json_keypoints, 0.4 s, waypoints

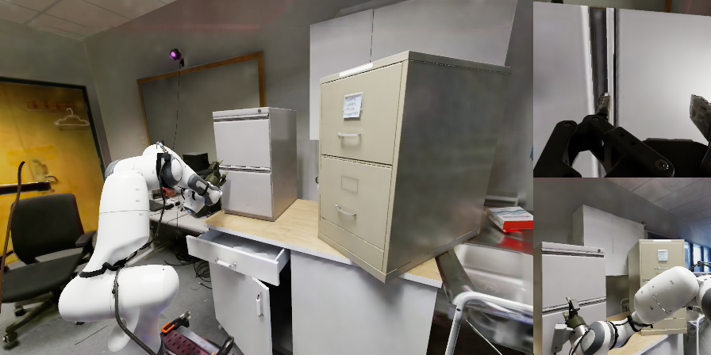R 754 362 363, 87 9 49, -48 -8 87, 81. Camera -168 -551 588, 81 54 -24, 54 -84 -5
{"arm": {"points": [650.1, 350.8, 304.0, 778.7, 365.5, 318.4, 729.7, 357.8, 406.9]}}

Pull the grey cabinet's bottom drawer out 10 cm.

{"arm": {"points": [655.7, 353.1, 302.0, 784.0, 369.0, 317.9, 733.8, 362.9, 405.8]}}
